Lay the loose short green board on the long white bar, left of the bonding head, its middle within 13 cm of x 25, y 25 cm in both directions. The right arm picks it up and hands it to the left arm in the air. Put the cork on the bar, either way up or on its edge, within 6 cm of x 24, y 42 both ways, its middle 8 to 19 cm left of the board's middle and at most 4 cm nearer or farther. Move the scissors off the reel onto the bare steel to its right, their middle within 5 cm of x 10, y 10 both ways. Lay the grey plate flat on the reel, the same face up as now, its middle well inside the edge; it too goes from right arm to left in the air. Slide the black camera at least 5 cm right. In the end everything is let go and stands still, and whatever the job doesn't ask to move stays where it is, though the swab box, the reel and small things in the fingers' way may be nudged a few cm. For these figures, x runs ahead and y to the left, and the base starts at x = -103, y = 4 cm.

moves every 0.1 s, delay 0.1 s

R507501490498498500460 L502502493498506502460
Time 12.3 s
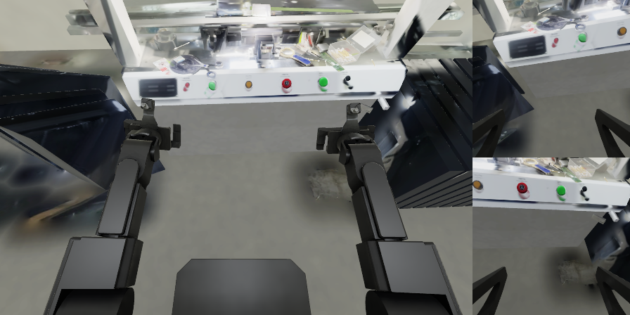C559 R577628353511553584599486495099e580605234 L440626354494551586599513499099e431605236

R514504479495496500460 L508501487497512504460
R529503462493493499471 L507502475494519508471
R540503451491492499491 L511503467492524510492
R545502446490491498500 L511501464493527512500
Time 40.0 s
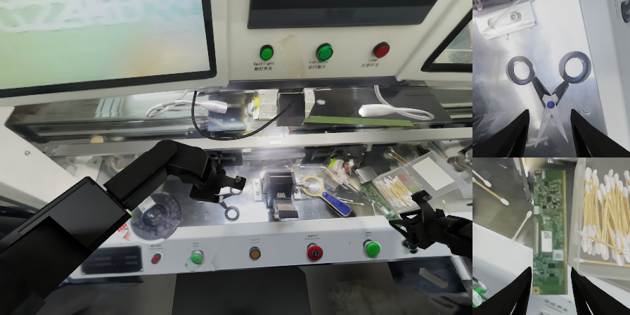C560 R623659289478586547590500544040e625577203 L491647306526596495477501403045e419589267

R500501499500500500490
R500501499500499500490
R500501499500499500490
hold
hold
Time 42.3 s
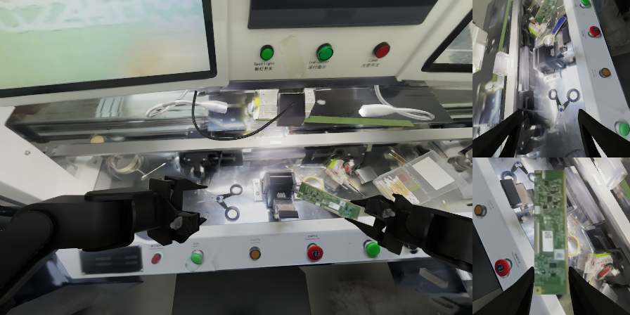C560 R565617285450572549540469586038e623575195 L488602285570564533495549413061e392579229

R421482504512481502490
R423483504511481502490 L502499499
R434485503510484501490 L502499499
R444485504509487501490
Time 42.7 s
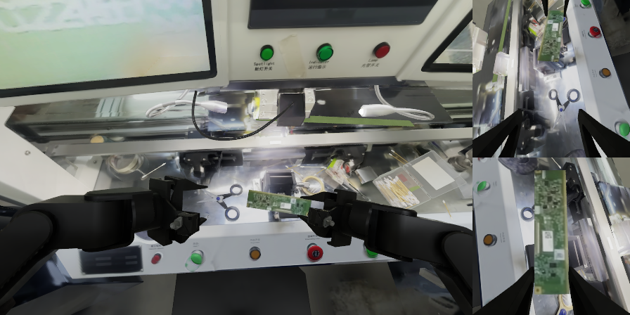C560 R537614287440567543516457589038e614588208 L488602285570564533495550413061e392579229

R460488501506490502490
R470489501505492502490
R486493501504496500490
R492494501
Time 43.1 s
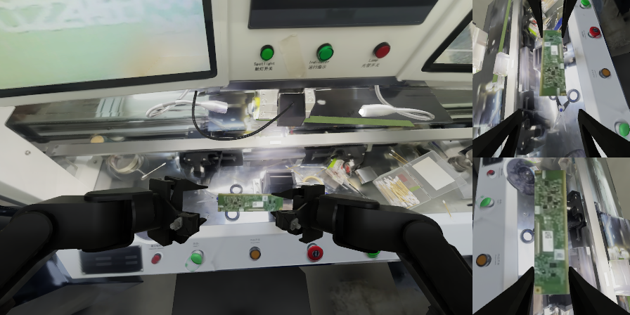C560 R523612288435564540506451587038e608594217 L488601285570564532495550413061e392579229

R497495500
R497495500
R497495501
R497495500
R498495501
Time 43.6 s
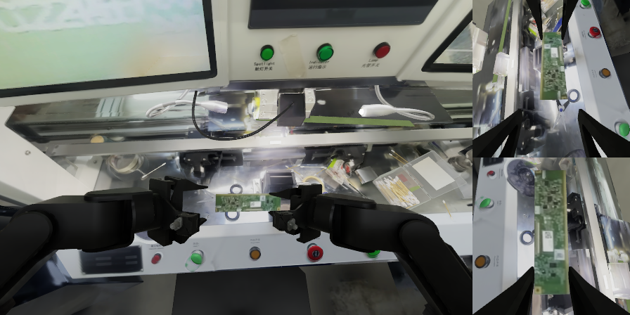C560 R522612288434564540505451587038e607595218 L488601285570564532495550413061e392579229

R499497500
hold
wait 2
L506505502
L513510504
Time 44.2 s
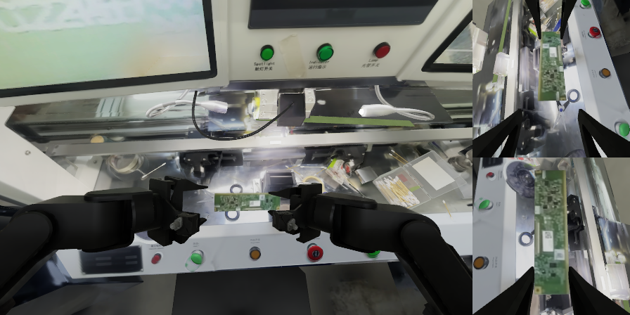C560 R522611288434563541505450586037e607595218 L488602285570564533495550413061e392580229

L521514506
L524515508
L519513509500499500500
L515510508
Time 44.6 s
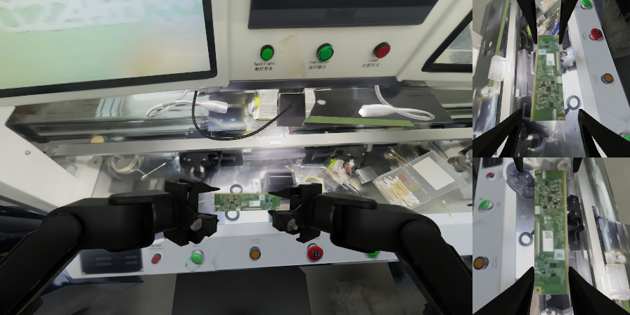C560 R522611288434563541505450586037e607595218 L495606286570564533495550413061e398585230

L509506505
L504503506
L502501506501500500466
L502501506501500500466
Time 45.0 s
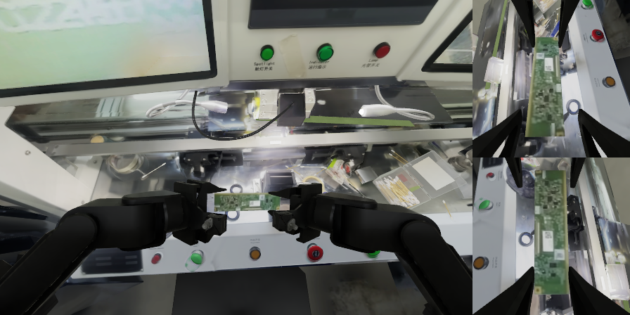C560 R522611288434563541505450586037e607595218 L497608286570564533496549413055e401588230

L502501505500500500479
L502502504500500500490
L502502503500500500490
L501502502500500500490
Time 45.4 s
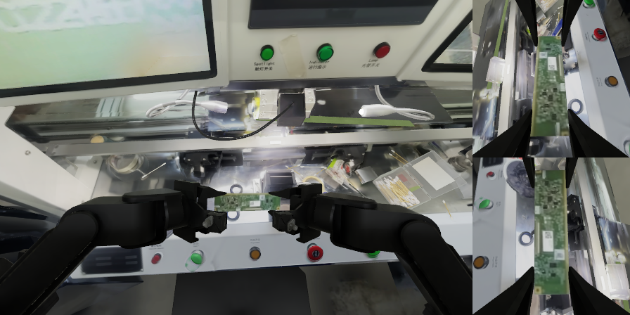C560 R522611288434564541505450586037e607595218 L498608287570564533496550414038e401588231

L501502501
L500502501
hold
hold
R499500499500500501527
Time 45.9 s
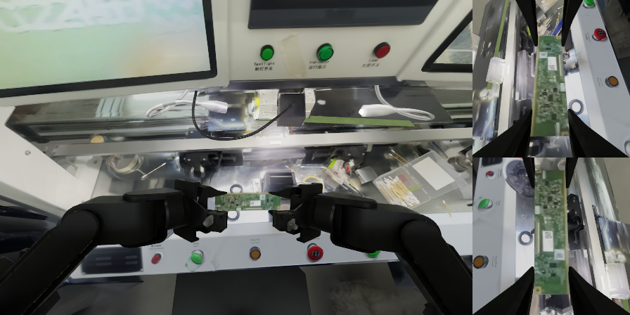C560 R522611288435564541505450586037e607595218 L498608288570564533496550414038e401588231

R499500499500500501527
R501502499499500499520
R501503499
hold
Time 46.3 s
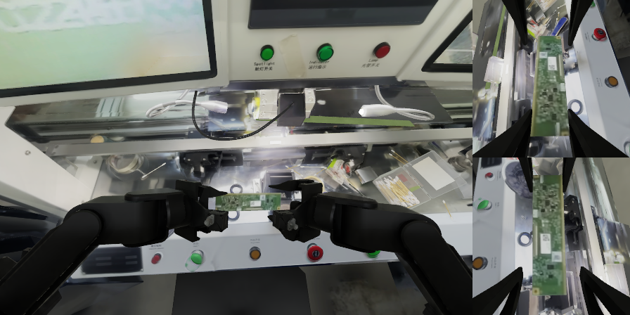C560 R522610288434563541505450586063e607595218 L498609288570564533496549413038e401588232

hold
hold
R514501499 L486497500500499500490
R527500499 L473495499
R554503500497508498500 L460499502498490498490
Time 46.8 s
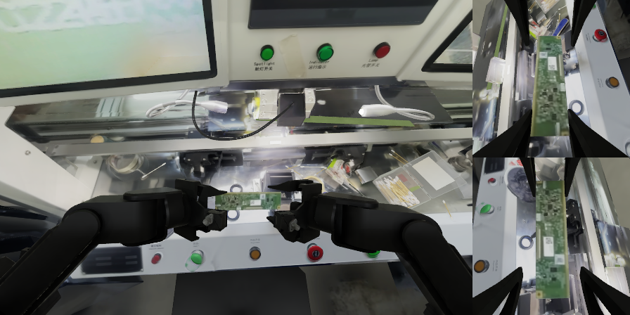C560 R523609288432561540505450586063e609593217 L496607288570563533496550414038e400587230

R568505497493515499500 L455506503496483496490
R569509496488522499500 L463511502494478492490
R565509500486526499500 L465514507494474491490
R563511503486527500500 L467516509493472490490
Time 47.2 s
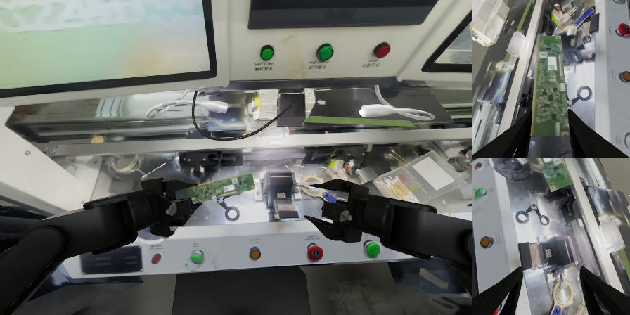C560 R545609288440565548526460588063e620583206 L482607293565557550523548415038e394581218

R566515502485527499500 L469517510492472490490
R570521507484528499510 L471516510493472489490
R571522512485528499510 L469516510493471489490
R573526519485527499506 L469518509493471488490
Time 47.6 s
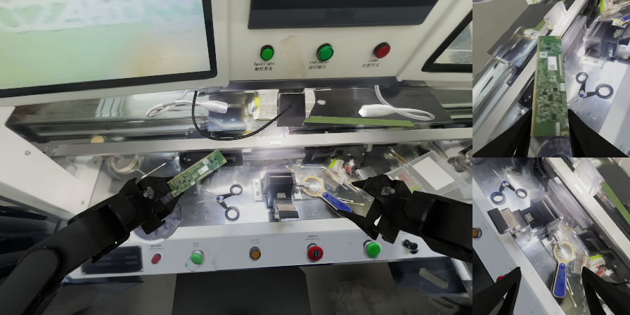C560 R568612291456572554559478577070e623577197 L469611299549553569561536429038e400583203

R571528522485526500500 L470517511494472488490
R569532529487524499500 L470520517493472489490
R567529537490522499500 L470521523493471489490
R564529536489521500500 L474522535494472488490
